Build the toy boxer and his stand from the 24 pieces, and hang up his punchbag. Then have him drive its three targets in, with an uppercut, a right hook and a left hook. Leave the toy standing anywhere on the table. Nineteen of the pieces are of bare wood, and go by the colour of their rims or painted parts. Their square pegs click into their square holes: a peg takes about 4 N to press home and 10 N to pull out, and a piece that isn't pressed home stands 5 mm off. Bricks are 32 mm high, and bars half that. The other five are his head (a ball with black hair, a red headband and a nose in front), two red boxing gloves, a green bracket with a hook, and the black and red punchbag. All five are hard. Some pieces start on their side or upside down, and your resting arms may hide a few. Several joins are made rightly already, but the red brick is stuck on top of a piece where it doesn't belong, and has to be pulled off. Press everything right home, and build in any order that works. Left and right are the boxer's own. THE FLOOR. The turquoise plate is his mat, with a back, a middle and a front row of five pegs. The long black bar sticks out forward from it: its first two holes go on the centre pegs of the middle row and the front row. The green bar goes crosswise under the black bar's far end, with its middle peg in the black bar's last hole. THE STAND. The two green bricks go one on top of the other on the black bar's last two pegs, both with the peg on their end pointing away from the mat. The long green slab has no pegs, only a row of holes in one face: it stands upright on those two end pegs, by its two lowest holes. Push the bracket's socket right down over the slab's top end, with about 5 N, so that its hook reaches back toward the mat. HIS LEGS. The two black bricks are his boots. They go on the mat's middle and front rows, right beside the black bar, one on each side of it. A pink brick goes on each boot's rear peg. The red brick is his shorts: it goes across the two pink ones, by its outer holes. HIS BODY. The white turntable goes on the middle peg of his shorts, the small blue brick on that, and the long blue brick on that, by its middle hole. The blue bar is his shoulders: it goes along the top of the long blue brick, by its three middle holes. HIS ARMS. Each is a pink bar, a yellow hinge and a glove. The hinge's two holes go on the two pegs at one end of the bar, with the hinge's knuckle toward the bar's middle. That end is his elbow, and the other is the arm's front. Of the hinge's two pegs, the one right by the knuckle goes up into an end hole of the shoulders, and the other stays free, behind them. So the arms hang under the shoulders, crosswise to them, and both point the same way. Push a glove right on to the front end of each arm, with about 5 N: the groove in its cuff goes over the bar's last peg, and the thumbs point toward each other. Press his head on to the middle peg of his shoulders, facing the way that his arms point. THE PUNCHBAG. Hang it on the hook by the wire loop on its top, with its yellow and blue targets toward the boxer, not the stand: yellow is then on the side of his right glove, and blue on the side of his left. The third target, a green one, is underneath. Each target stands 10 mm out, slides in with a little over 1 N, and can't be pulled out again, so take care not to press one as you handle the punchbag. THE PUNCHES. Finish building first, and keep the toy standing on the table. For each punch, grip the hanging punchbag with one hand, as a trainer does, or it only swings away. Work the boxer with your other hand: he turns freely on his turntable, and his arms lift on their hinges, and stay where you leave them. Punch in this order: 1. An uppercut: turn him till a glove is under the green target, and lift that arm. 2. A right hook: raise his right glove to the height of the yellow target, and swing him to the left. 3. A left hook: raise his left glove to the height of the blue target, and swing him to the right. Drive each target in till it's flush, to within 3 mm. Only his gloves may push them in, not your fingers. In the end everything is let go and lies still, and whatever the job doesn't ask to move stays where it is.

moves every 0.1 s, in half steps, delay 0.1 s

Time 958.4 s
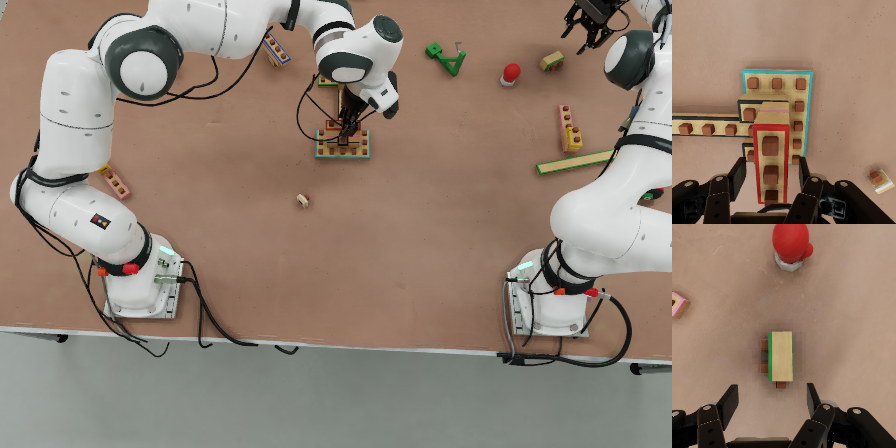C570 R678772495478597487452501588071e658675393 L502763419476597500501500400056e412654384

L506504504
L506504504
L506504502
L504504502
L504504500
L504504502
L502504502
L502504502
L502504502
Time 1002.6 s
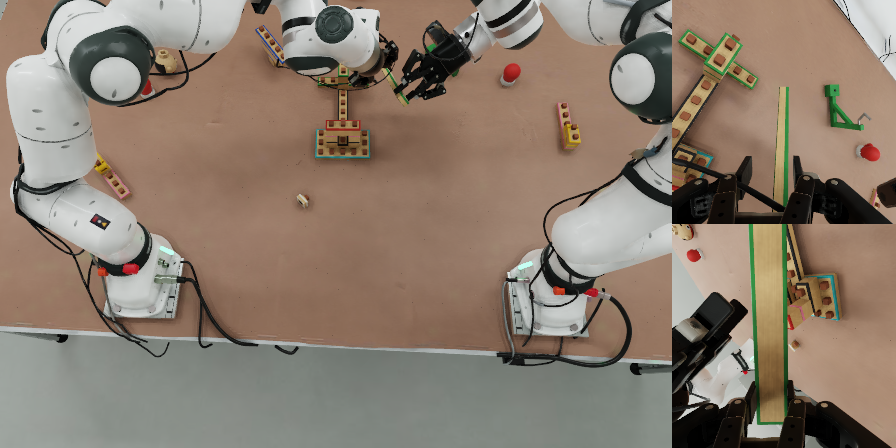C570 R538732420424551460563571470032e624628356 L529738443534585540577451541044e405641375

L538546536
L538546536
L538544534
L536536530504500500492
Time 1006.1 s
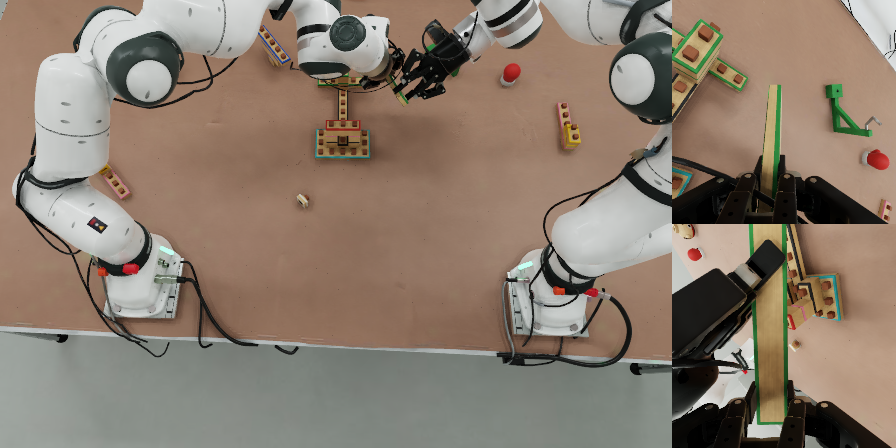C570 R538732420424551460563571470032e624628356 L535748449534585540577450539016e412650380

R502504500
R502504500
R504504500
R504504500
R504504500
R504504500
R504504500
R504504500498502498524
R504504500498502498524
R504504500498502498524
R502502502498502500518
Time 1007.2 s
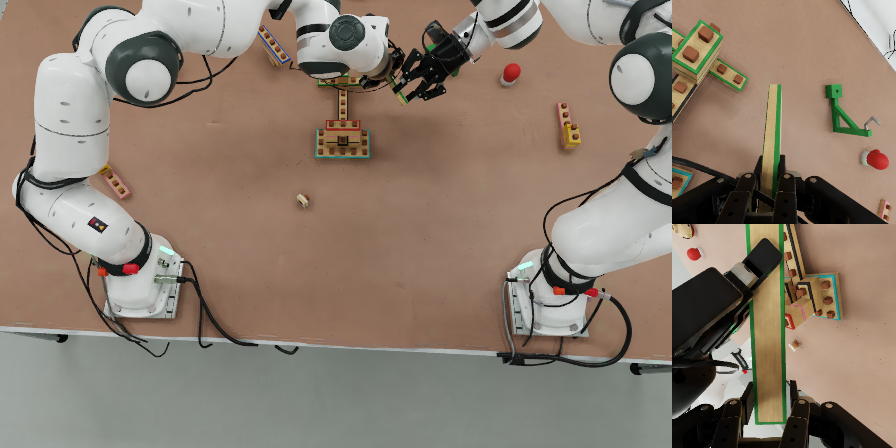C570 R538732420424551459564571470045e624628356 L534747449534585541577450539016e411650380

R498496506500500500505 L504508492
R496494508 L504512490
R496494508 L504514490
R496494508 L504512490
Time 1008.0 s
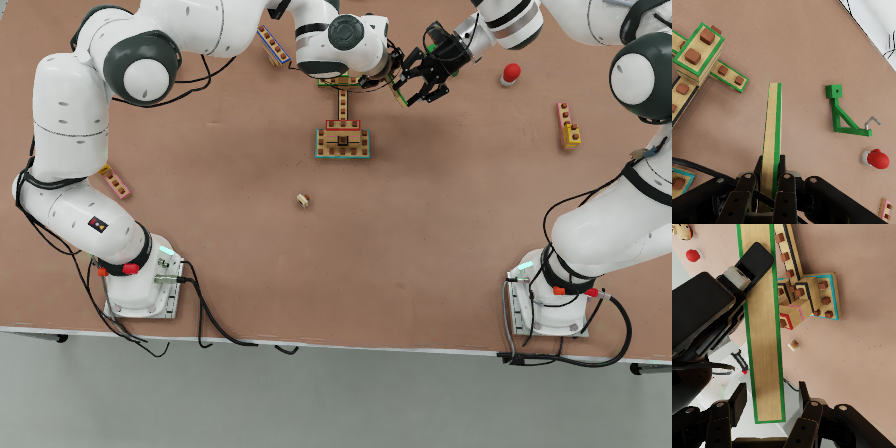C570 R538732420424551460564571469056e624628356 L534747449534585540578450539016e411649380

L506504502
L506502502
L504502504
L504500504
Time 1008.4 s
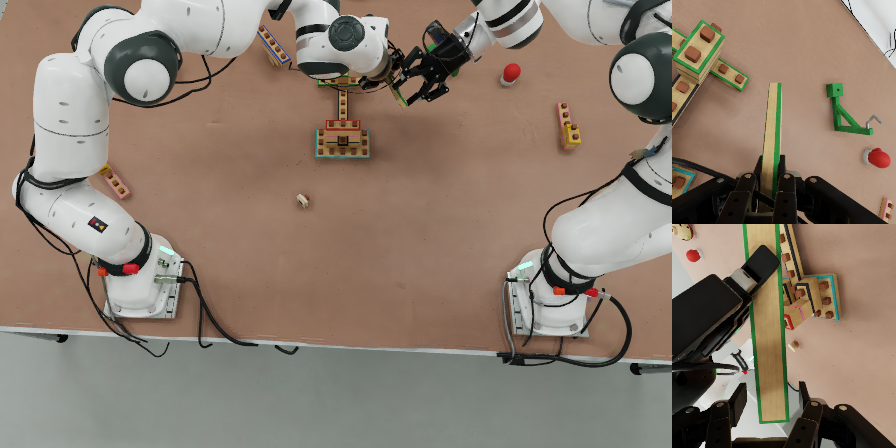C570 R538732420424551460564571470056e624628356 L534748448534585540578451539016e411650380

L504498504
L504498506
L504498504
L504498504
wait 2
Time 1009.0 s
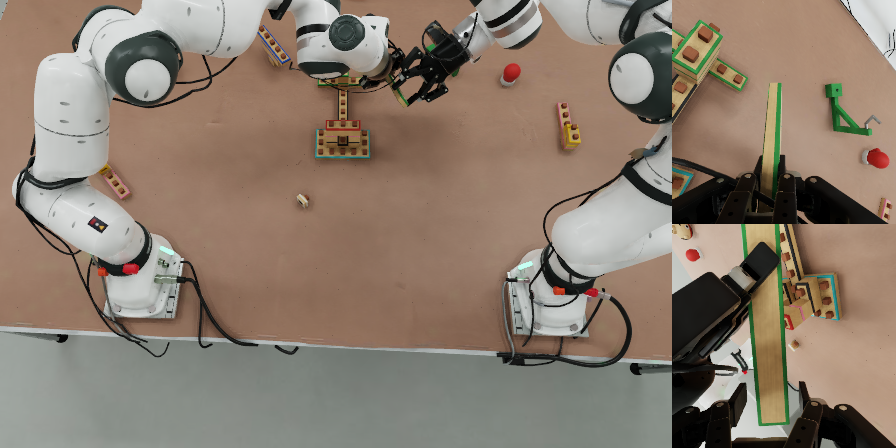C570 R538732420424551459564571470056e624628357 L535748449534585540578450539016e411650380

hold
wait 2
R504496502
R508494504
R524484514
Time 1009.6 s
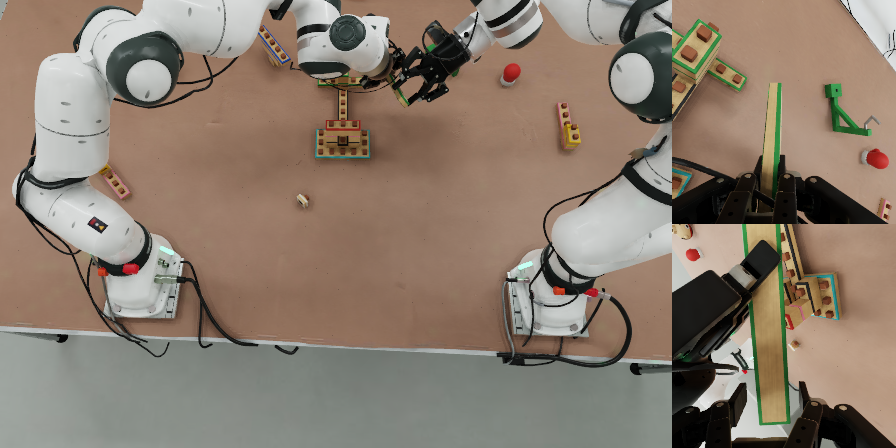C570 R538732420424551459564571470056e624628357 L535748449534585540578450539016e412650380

R538474524502502498500
R515482552520506486500 L488498514498496498490
R487494574538510474500 L478496526494494494490
R449512573556512459500 L455492560484484482490
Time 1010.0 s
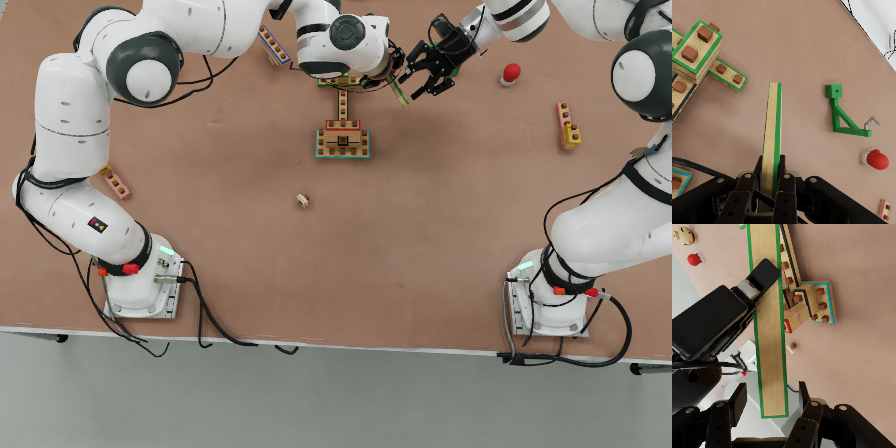C570 R542731426425554462565570471056e625628357 L535748450534585540577450540016e411650381

R421520555566512453500 L435488587474478470490
R410524535570512451500 L415490611458468456490
R416524523570514451500 L405494617445462449490
R434528517570514451500 L407500611437458445490
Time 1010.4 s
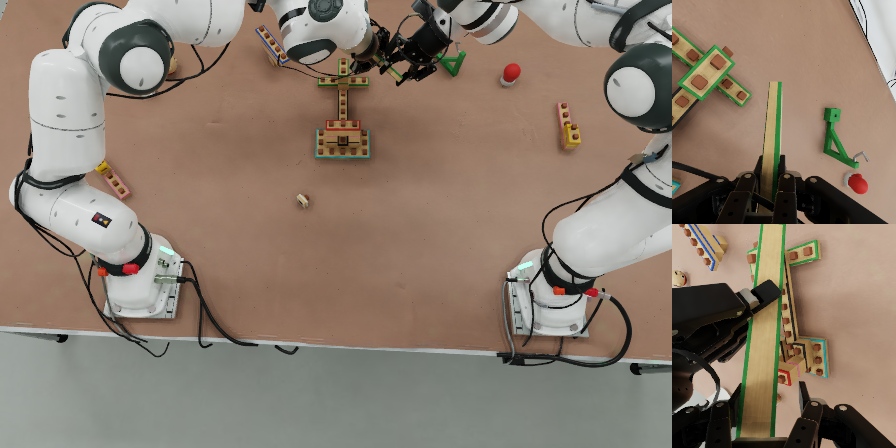C570 R530736437439578487579559487056e619627353 L526746463540585533562448559017e404651386

R448532515568514451500 L417500605435458443490
R458534512562512457500 L435498595435460445490
R472524508546508472500 L469492560456474460490
R476524516540508478500 L479494558456476462490
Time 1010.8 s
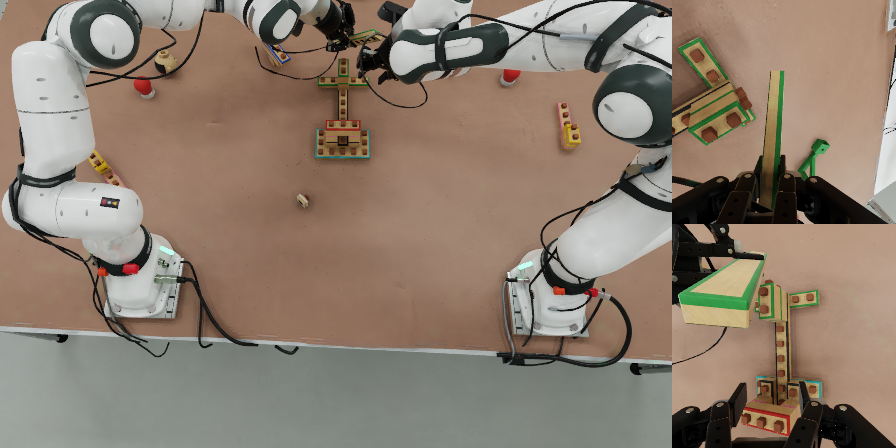C570 R519740440462591519592539498056e612628349 L510748481555581518531459586016e388658399

R486518520530506484500 L500490528470488474490
R480518526534508482500 L498498538464486472490
R466518526536506480500 L489510552456482470490
R454520528540506478500 L485528556452480468490
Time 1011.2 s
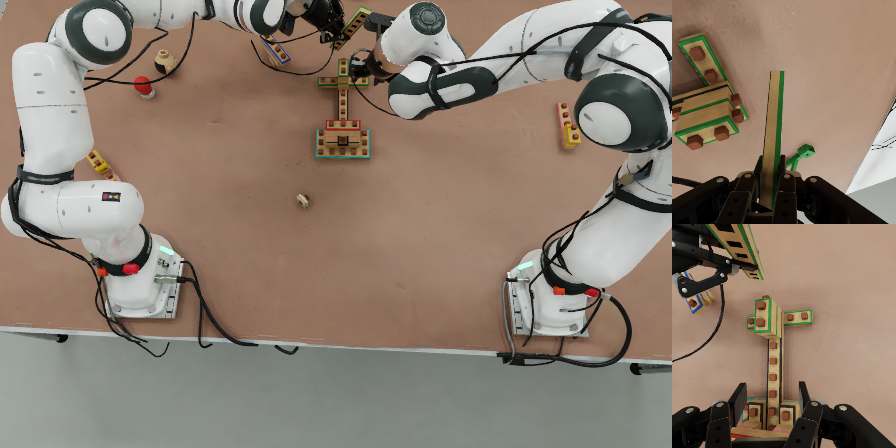C570 R517744443475590536596527501056e605630348 L507750488564576511515474595016e382667405

R442520529540504478500 L485542556452480466490
R440524531538504478500 L496534518462484470490
R444526535536504478500 L508518480472490476490
R448524541534504480500 L514494460484498482490
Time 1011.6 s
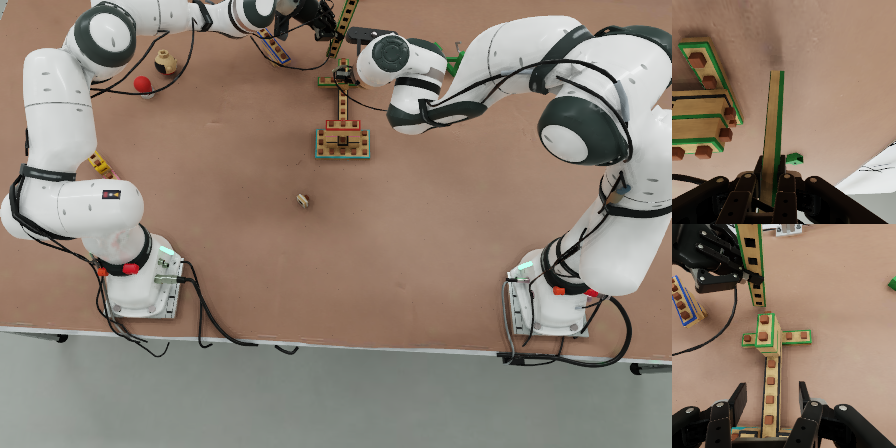C570 R512748446488584553599514501056e594634346 L502759494571570502501496600016e379678409

R452524542534504480500 L514472456494500488490
R458526546530504482500 L508464462498502492490
R462528546528504484500 L502464466
R470522542520502490500 L496468472
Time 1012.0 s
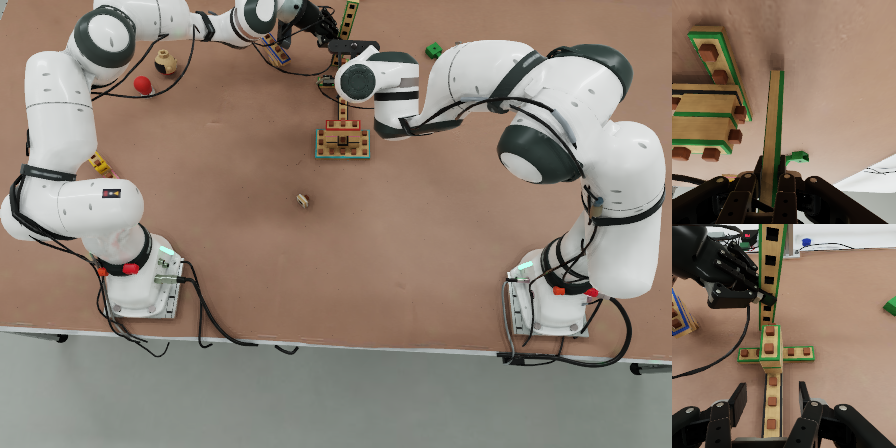C570 R507754451498576565600503499056e582642344 L505761491575566499500502600016e377682410

R478516538514500494500 L494470478
R486506528510498498500 L494470480
R492496520506498500500 L494470480
R492490510 L494476480
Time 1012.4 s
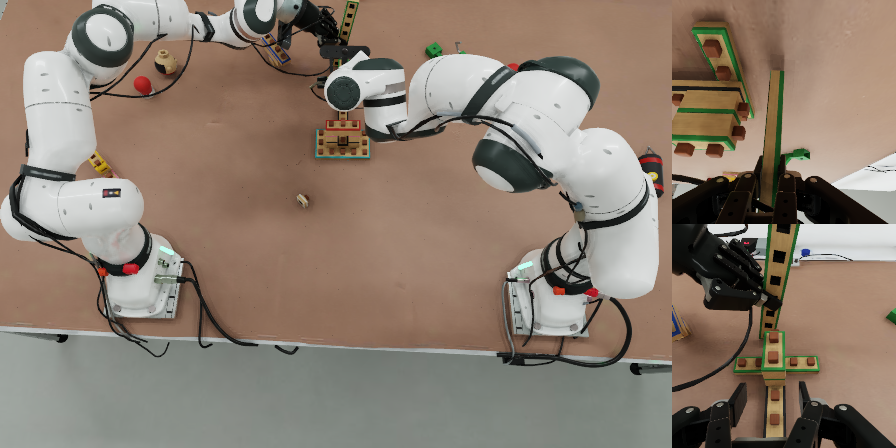C570 R504759455502572569600499498056e576649344 L505760490575566499500502600016e377681410

R492486504 L496488478
R492486502 L498498480
R494488500 L502506486
R494490500 L506506494
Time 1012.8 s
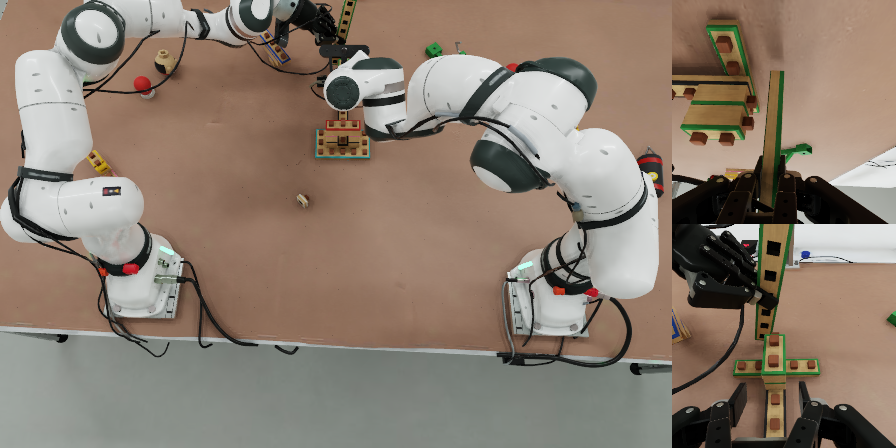C570 R504759457502571570600499498056e575650344 L504756489576565499500501600016e374678409

R494490498 L504504502
R494492496 L504502506
R496496496 L502502508
R498498494 L502502508
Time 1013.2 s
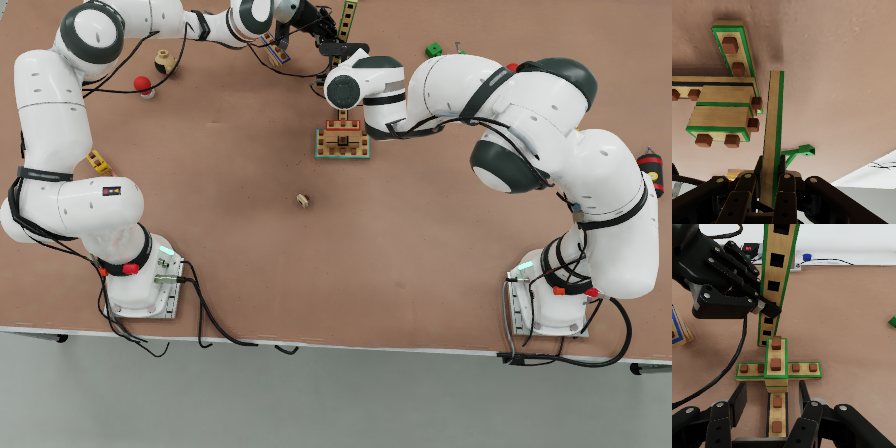C570 R504757457501571570600500499056e575650344 L504756487575566498501502600016e374678409

R502502496 L504502508
R504502498 L504502508
R506504498 L504502508
R506504498 L504502508
R504504498 L504502506
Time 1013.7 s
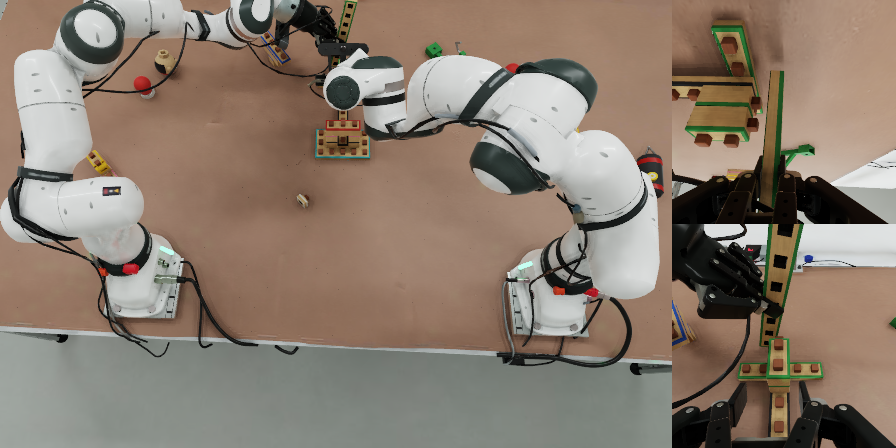C570 R503757457501571571600500499056e575650343 L504756487576566498501502600016e374678409

L504504504
L504504502
L504502500
L504500500
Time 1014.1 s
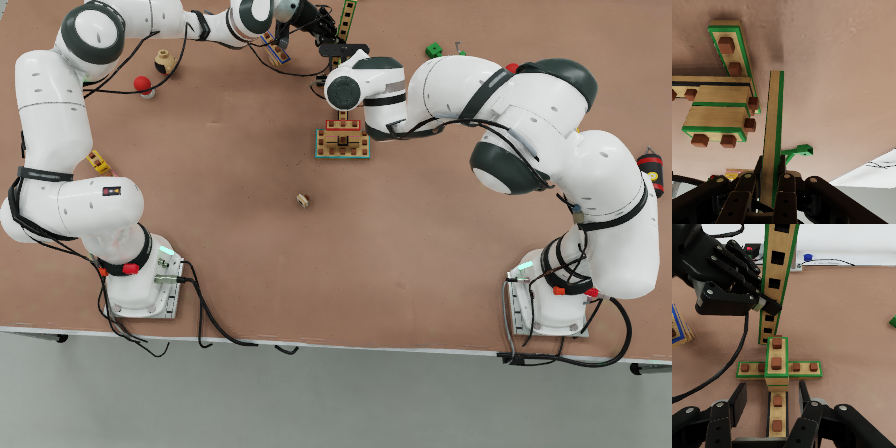C570 R503757457501571571600499499056e575650344 L504757488576565499500502600016e374678409

hold
hold
hold
hold
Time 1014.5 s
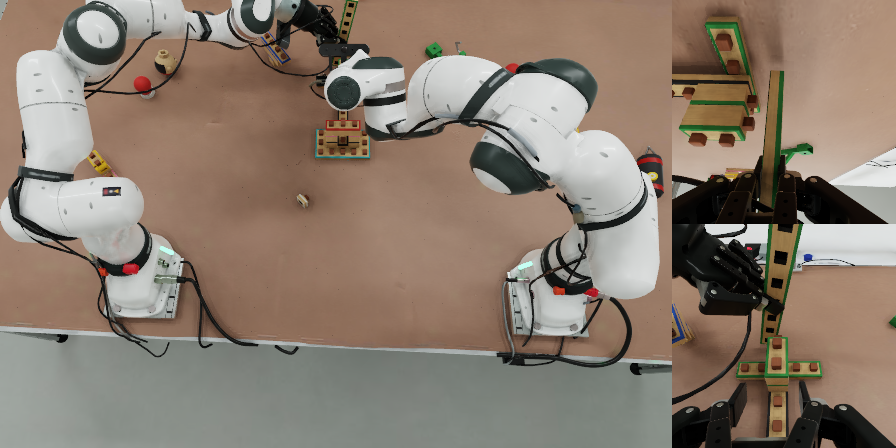C570 R503757457501571571600500499056e575650344 L505757488576565499501501600016e375679410

L498502498
L498502498
L498502498
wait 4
R502506504
R504512510
R504522518
R504530528500502502500
R502538534
R498542540
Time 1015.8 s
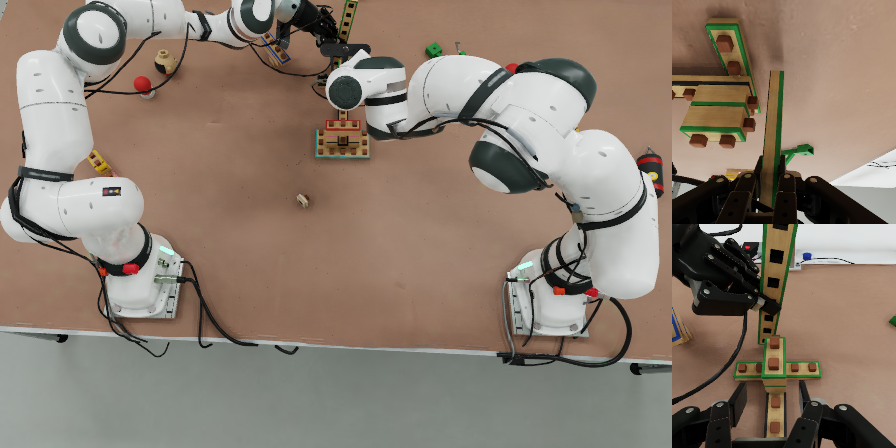C570 R504758457501571570600500499056e575650344 L504757488576565498501502600016e375679410

R492540542
R488538544
R486536542
R484536540
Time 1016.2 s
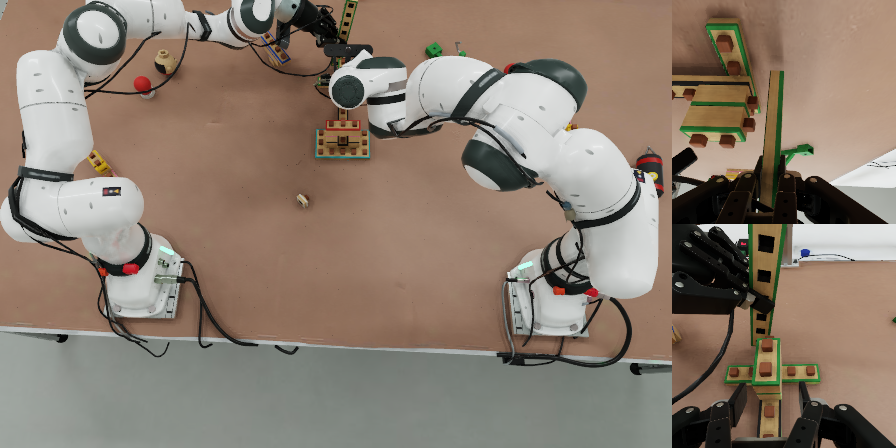C570 R506763461501571570600500498056e573653347 L504757488576565498501502600016e375679410

R484532534500498500495
R484526530500498500495
R486520522500498500495
R486514516
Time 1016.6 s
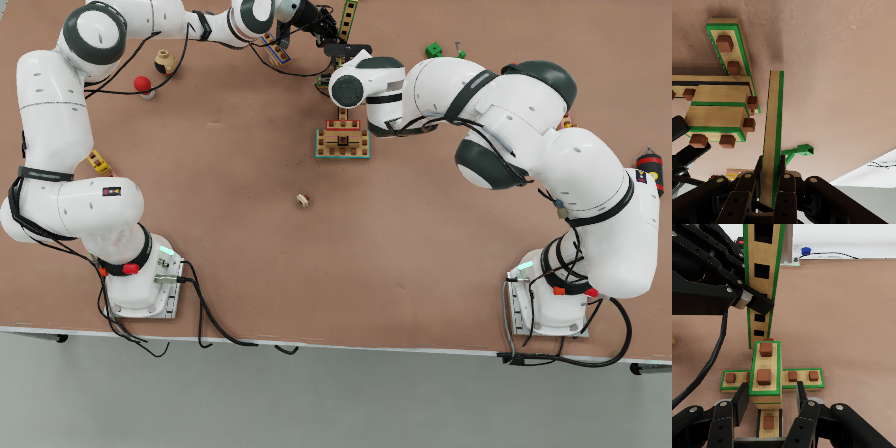C570 R506767465501571571600500498051e572657349 L504757488576565498501502600016e375679410

R488510512
R488510512
R488510512
R490510510
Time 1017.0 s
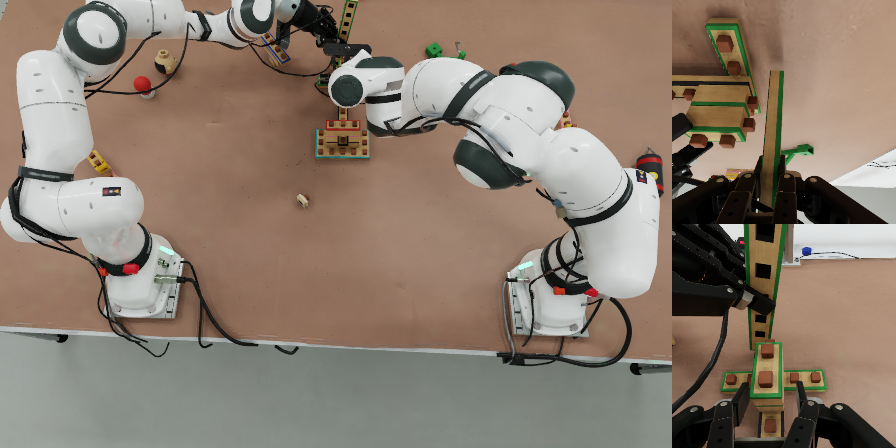C570 R505767466501571571600501498051e571658350 L504757488576565498501502600016e375679410

R494508508
R498504506
R500500502500500500460
R500498500500500500460
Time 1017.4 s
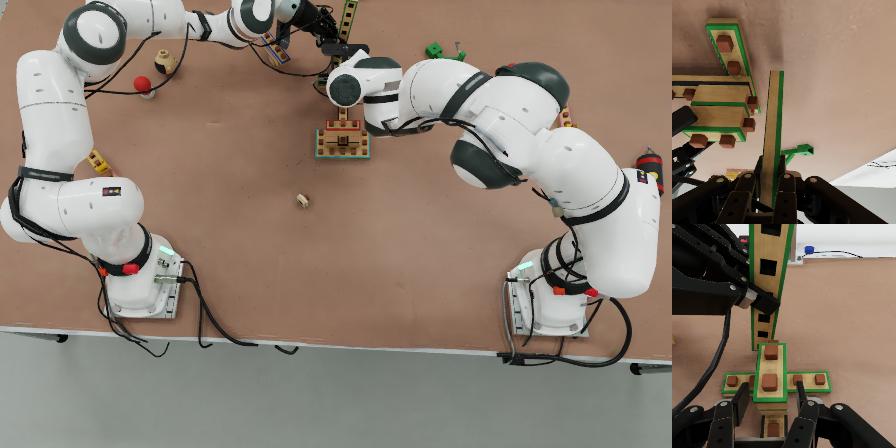C570 R504769467501571571600500499051e571660351 L504757488576565498501502600016e375679410

R500496498500500500460
R502496498500500500466
R502498498500500500468
R502498498500500500468
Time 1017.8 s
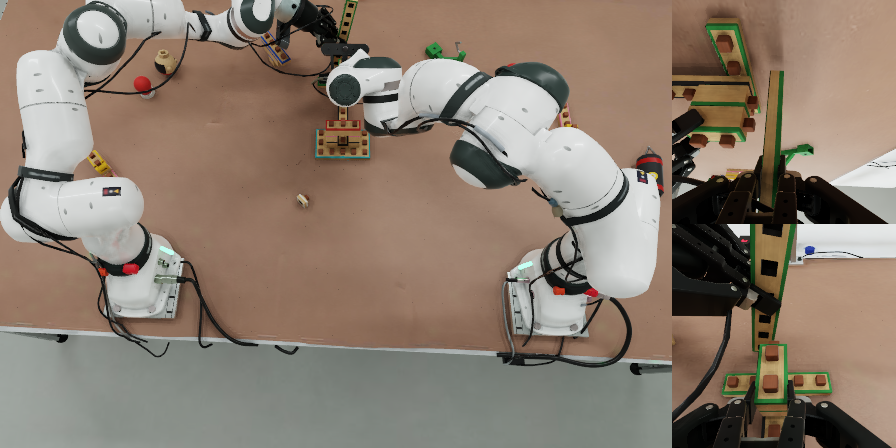C570 R504769467501571571600500499032e571660351 L504757488576565498501502600016e374679410

R502498498500500500468
R502498498
R502498498
R502498498
R502498498
R502502498
R502506498
R502506498
R502506498
R502506498
R502506498
R502506498
R502506498
R502506498
R502506498
R502506498 L500498498500498492490
R502506498 L502496496500496484490
R502506498 L502494494500496476490
R502506498 L504492492498494470490
R502506498 L506492490498494468490
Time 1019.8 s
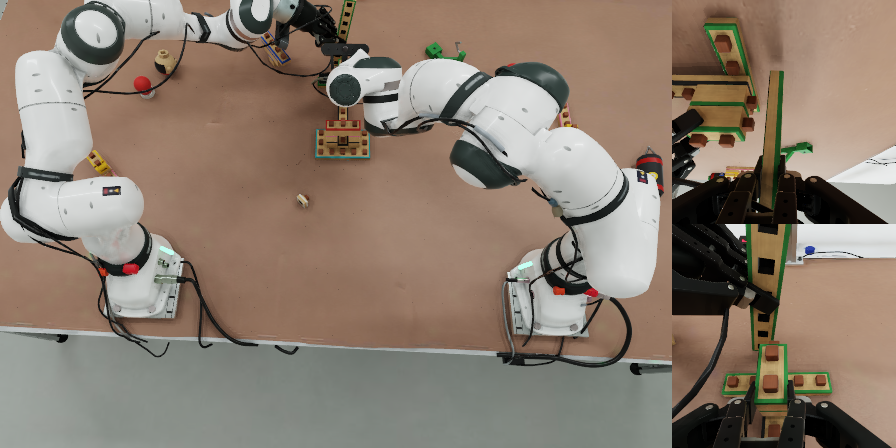C570 R504769467500571571600500499032e571660351 L504756488578563499500501600016e373679410

R502506498 L508490492498494468490
R502506498 L510488492498494470490
R502506498 L512484494498494472490
R502506498 L510484496498494476490
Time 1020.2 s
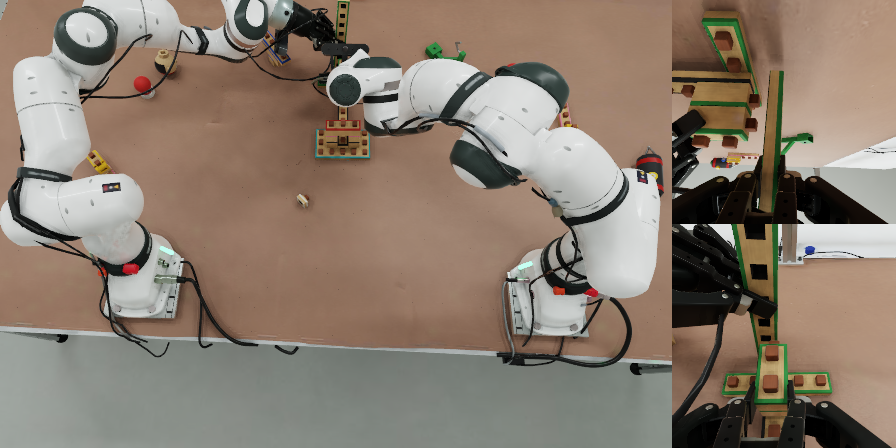C570 R504769467500571571600500499032e571660351 L504757487584555499500502600016e368685411

R502506498 L510482496498494482490
R502506498 L508484498500496486490
R502504498 L508482498500496488490
R502506498 L506482498500496490490
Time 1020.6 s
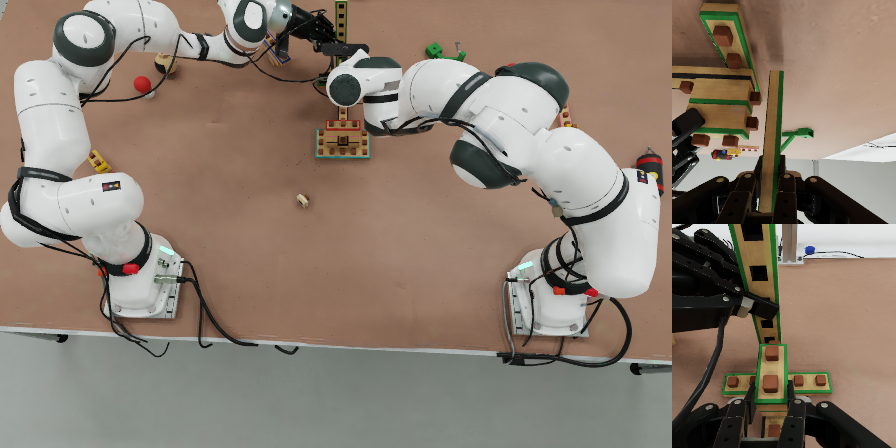C570 R504769467500571571600500499032e571660351 L504757487586551499499503600016e366688412

R502506498 L504488498500496490490
R502506498 L502496496500498494490
R502506498
R502506498
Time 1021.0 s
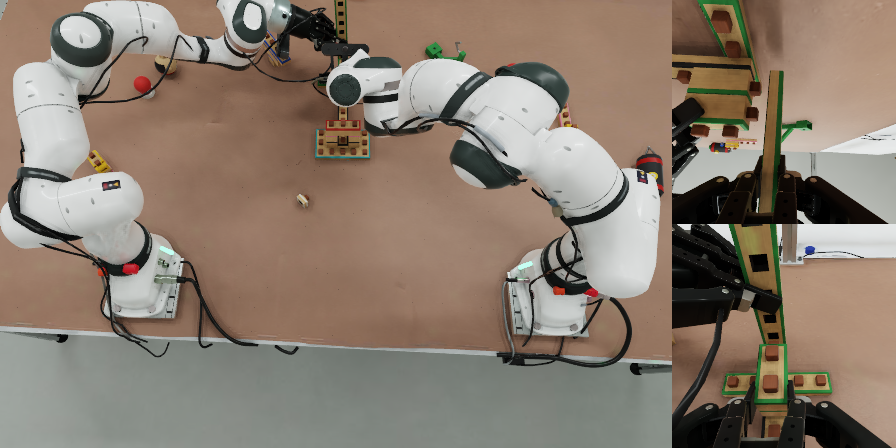C570 R504769467500571571600501499032e571660351 L505755487588547501498503600016e364689412

R502506498
R502504498
R502504498
R502506498
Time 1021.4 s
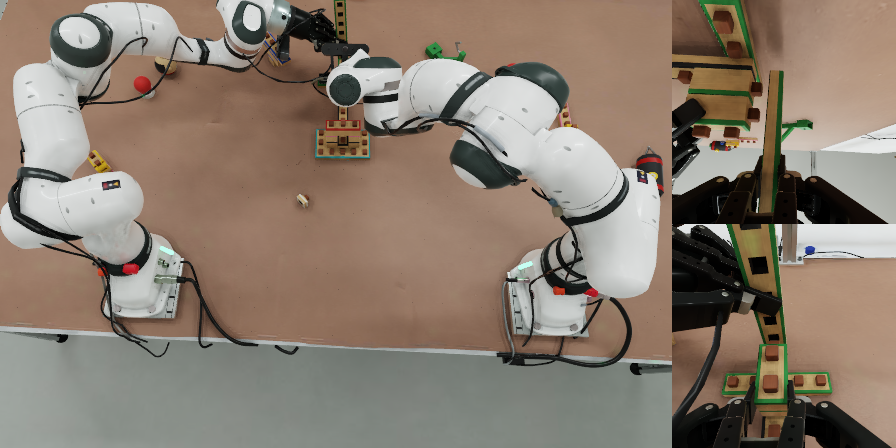C570 R504769467500571571600501499032e571660351 L505755486589546501497503600016e364690412

R502506498
R502506498
R502506498
R502506498 L502500502500500504490
R502506498 L504500500502502508490
R502504498 L504500500502502510490
R502506498 L504500500502502512490
R502506498 L502502500500502512490
R502506498 L498504502500500510490
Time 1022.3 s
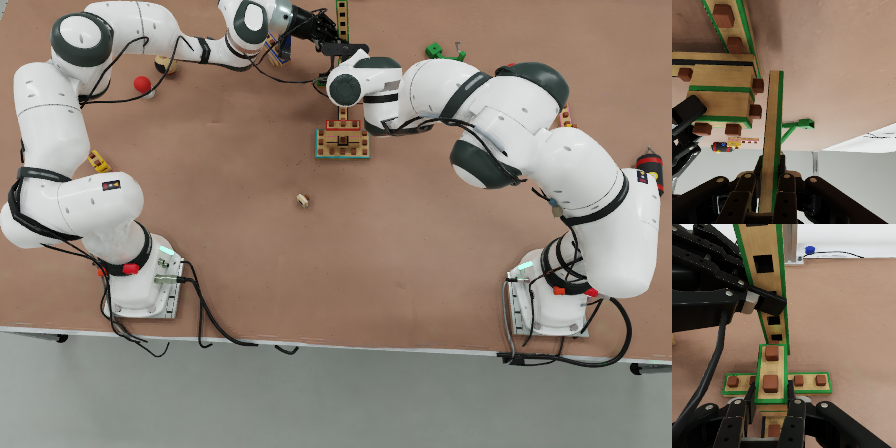C570 R504769467500571571600501499032e571660351 L506754486588547500499502600016e365689412

R502504498 L496504502498500508490
R502506498 L494506504498498508490
R502506498 L494506502496498508490
R502506498 L494506502496498508490
R502506498 L496506500496498506490
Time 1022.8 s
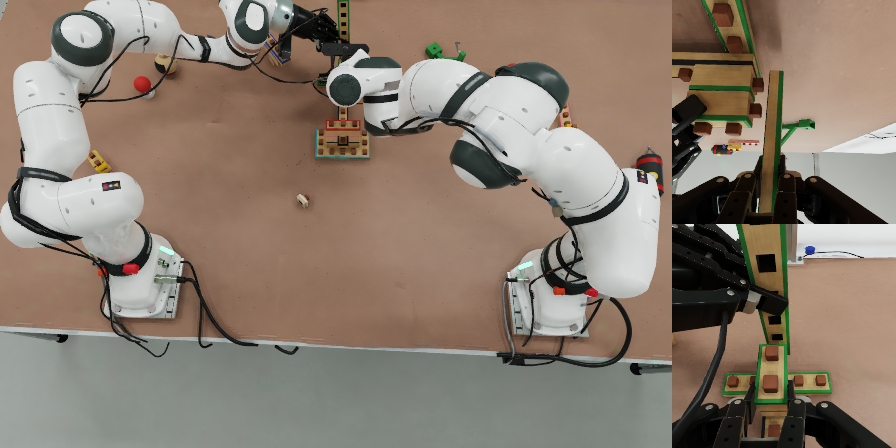C570 R504769467500571571600501499032e571660351 L506754485587548500499501600016e366688412

R502506498 L496504500498500506490
R502506498
R502506498 L498502498
R502506498 L498502496
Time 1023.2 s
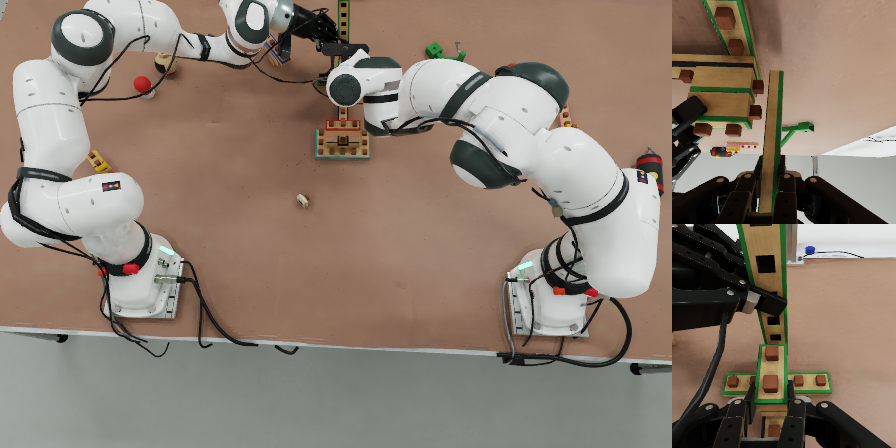C570 R504769467500571571600501499032e571660351 L506754486587550501498502600016e366687411

R502504498 L498502496
R502504498 L498502496
R502504498 L500502496
R502506498
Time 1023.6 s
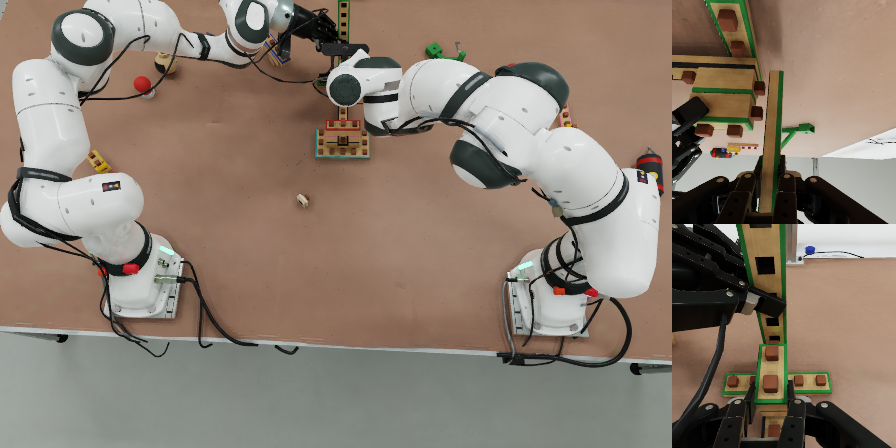C570 R504769467500571571600501499032e571660351 L506755485586551500498502600016e366686411

R502504498 L500500496
R502504498
R502504498
R502504498 L500500496
R502504498 L500500496
R502504498 L500500496
R502504498 L498500496
R502504498
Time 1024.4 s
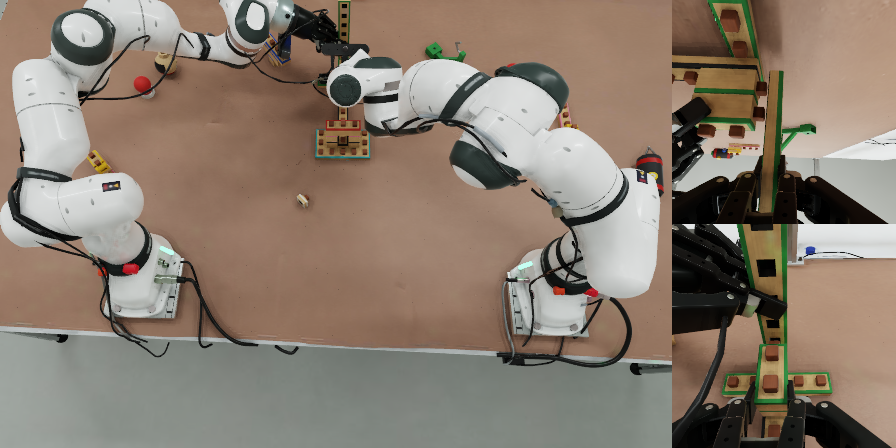C570 R504769467500571571600501499032e570660351 L506755485586551500499502600016e366686411

R502504498 L498500498
R502504498
R502504498 L496500498
R502504498
R502504498
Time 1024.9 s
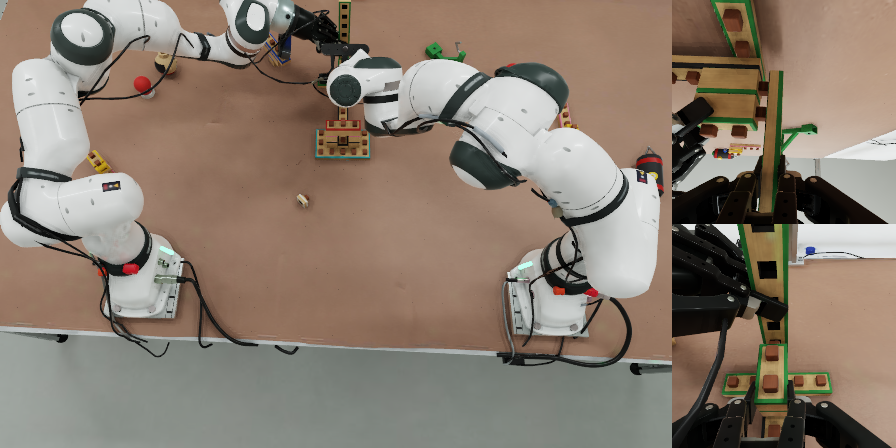C570 R504769467500571571600501499032e570660351 L506755484586551499499503600016e366686411

R502504498 L498498500
R502504498
R502504498 L500498498
R502504498
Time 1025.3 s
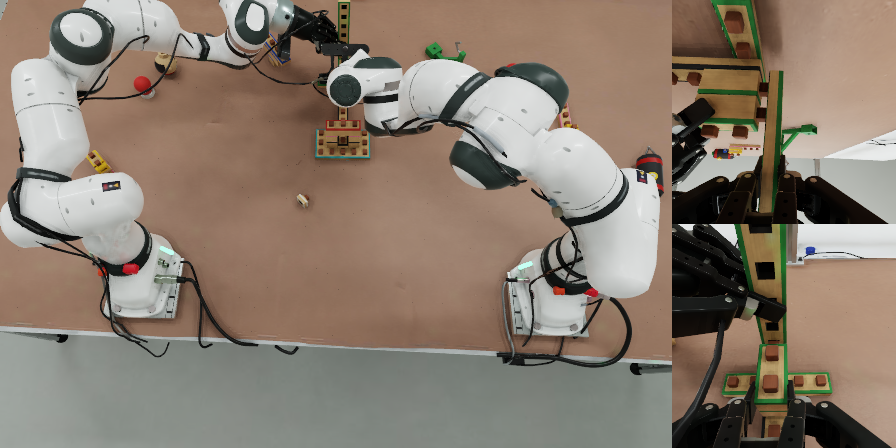C570 R504769467500571571600501499032e570660351 L506755484586551500499502600016e366685411

R502504498
R502504498 L500498498
R502504498 L500498496
R502504498 L500498494
R502504498 L500498492
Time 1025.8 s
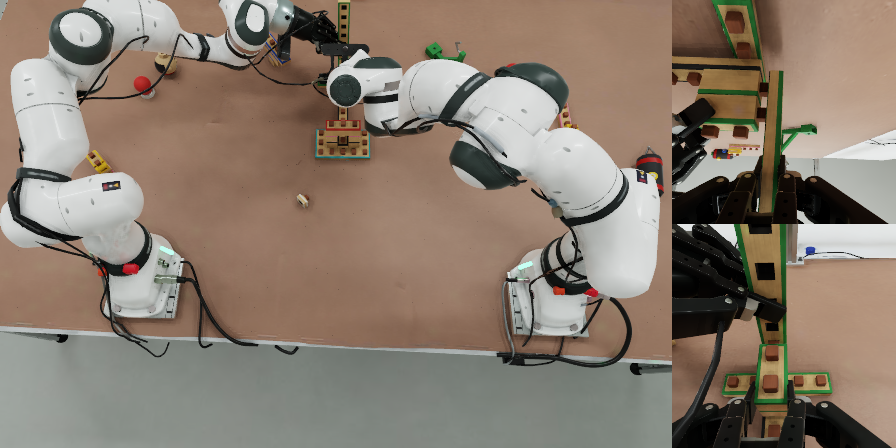C570 R504769467500571571600501499032e570660351 L506755484586551500498502600016e366685411

R502504498 L500498490
R502504498 L500500488
R502504498 L500500488
R502504498 L500500488
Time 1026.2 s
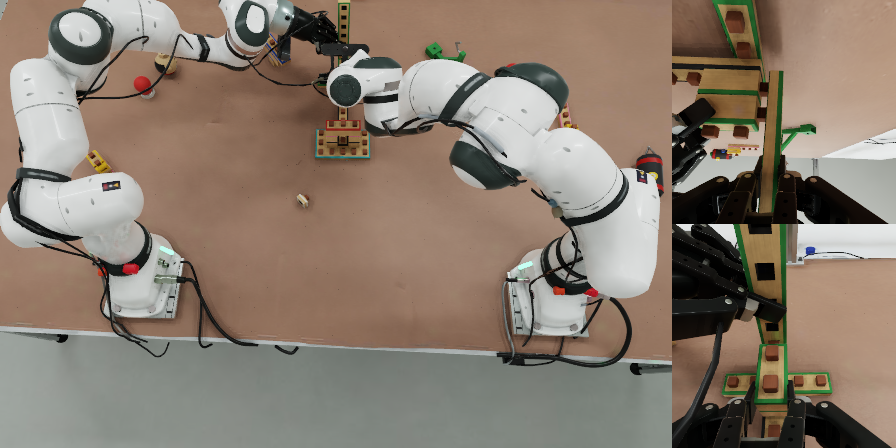C570 R504769467500571571600501499032e570660351 L506755484586551501498502600016e366685411

R502504498 L500500488
R502504498 L500500492
R502504498 L500500496
R502504498
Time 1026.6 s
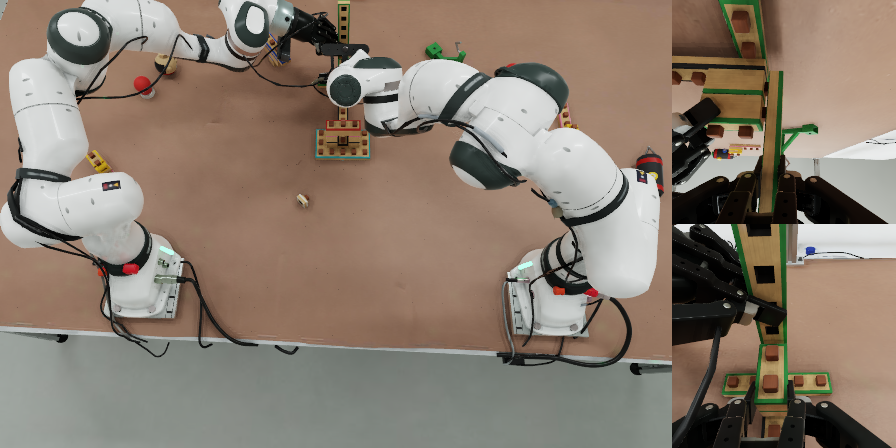C570 R504769467500571571600501499032e570660351 L506755482586551501498502600016e365685411

R502504498
R502504498
R504504502 L502502492496500500490
R504502506 L502502488
R506502510 L504504482492502500490
R506500514 L506504476490502500490
R508500518502502500490 L506506470488502500490
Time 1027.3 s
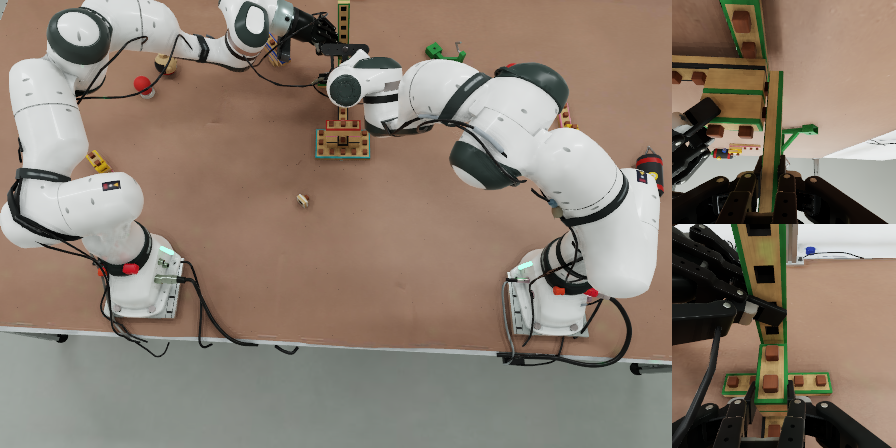C570 R504769467500571571600501499032e570660351 L506755482586551501498503600016e365685411

R508498522 L508506466486504500490
R510498524 L510508460484504500490
R510498526 L512508456482504502490
R510498526 L512508456482506502490
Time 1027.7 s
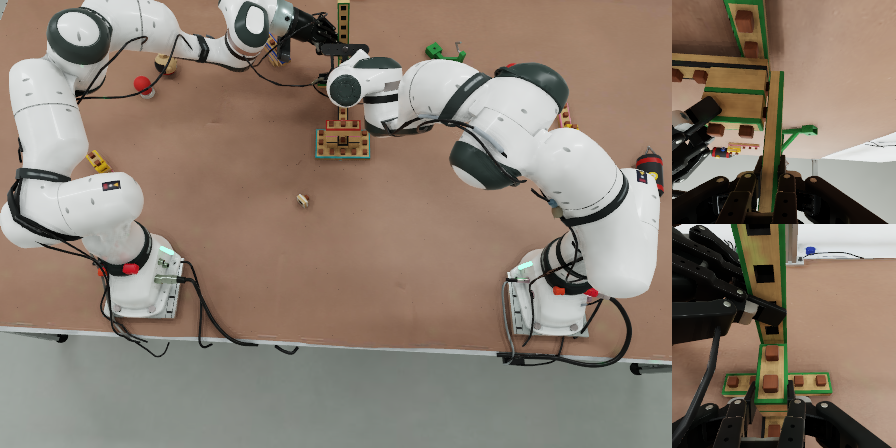C570 R504769467500571571600501499032e570660351 L506755483586551501497504600016e365685411

R510498526 L512508456484506502490
R510498526 L512508454490508502490
R510498526 L512508452494508502490
R510498526 L512508452498508502490
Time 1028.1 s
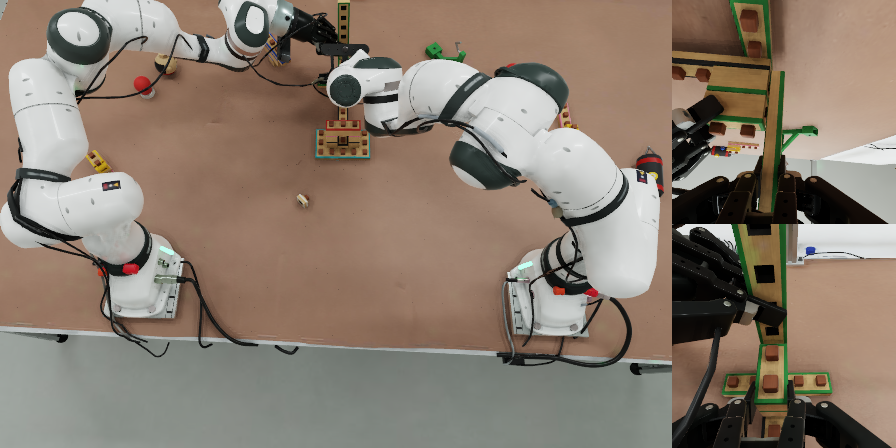C570 R504769467500571571600501499032e570660351 L506755482586551500496506600016e365685411

R510498526 L511506450500508502490
R510498526 L510508452500508500490
R510498526 L510508454496508500490
R510498526 L510508458492508500490
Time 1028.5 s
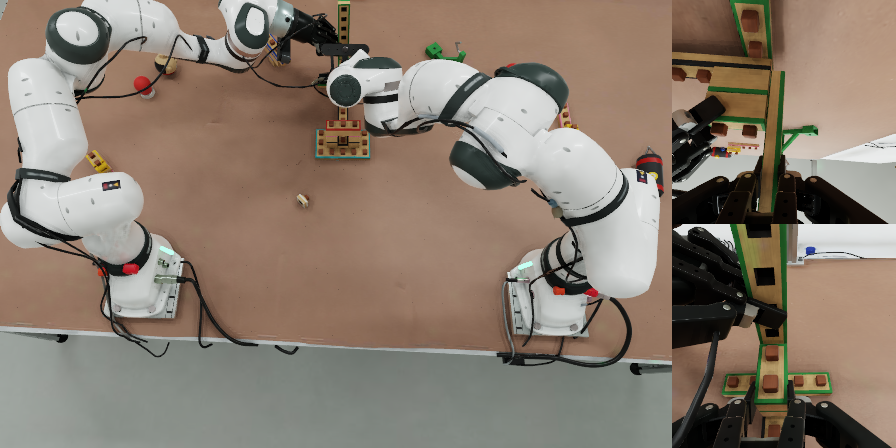C570 R504769467500571571600501499032e570660351 L506755482586551501496505600016e365684411

R510498526 L510508460488508500490
R510498526 L510508462486508500490
R510498526 L510508462484508500490
R510498526 L510508460486508500490
R510498526 L512508460488508500490
R510498526 L512508464490506500490
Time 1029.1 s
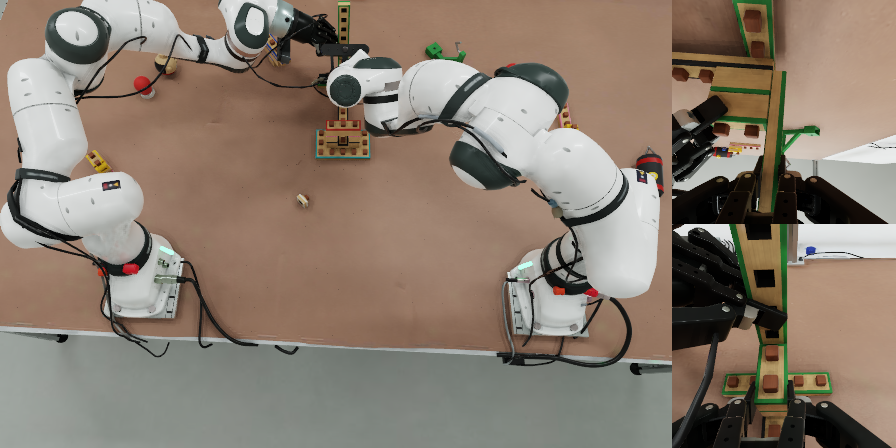C570 R504769467500571571600501499032e570660351 L506755481586551500497505600017e365684411

R512498526 L512508464490506500490
R512498526 L512508464490506500490
R512498526 L512508464490506500490
R510498526 L512508464490506500490
R512498526 L512508464490506500490
R512498526 L512508464490506500490
R510498526 L512508464490506500490
R506498512 L506504484496502500490
R500500498500500500490 L498500502500500500490
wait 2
R500500498500500500523 L498500502500500500524
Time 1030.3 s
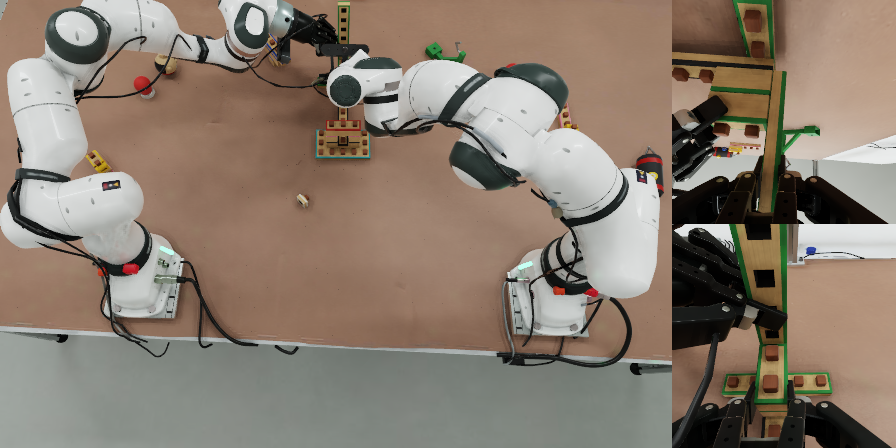C570 R504769467500570571600501499032e570660350 L506755481586551500497505600017e365684411

R500500498500500500523 L498500502500500500524
R500500498500500500523 L498500502500500500524
R498498500500500500517 L500498502500500500513
R494486506
